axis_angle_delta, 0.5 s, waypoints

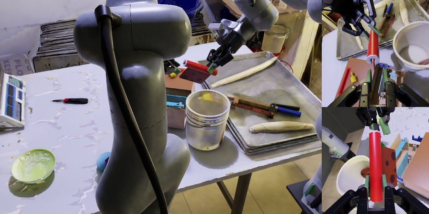R 517 -81 243, -33 80 -50, 92 15 -37, 27. L 526 48 269, 7 -72 -69, -93 20 -30, 26. Camera -482 407 966, 74 -22 -64, -29 -96 -1

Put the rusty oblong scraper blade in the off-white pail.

right position: 0.0 0.0 0.0; rotation: 0.72 -0.51 0.46 0.5; gripper: 0.0
left position: 0.5 -0.4 0.5; rotation: -0.62 -0.78 -0.10 1.2
